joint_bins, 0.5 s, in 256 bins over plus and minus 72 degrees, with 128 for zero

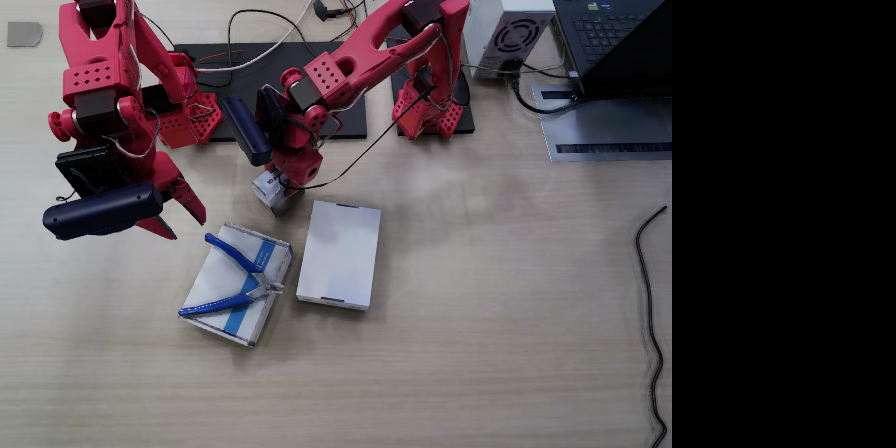R joints -15 -18 15 76 114, 195 -139 104, 28 6 -96, 57 -81 12, 30. L joints 62 9 10 54 -73, 115 -35 48, 15 -25 -96, 73 68 -6, 29. Camera 347 28 511, -34 2 -94, 3 100 1

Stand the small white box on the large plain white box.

128 128 128 128 128 67 128 126 105 156 129 52
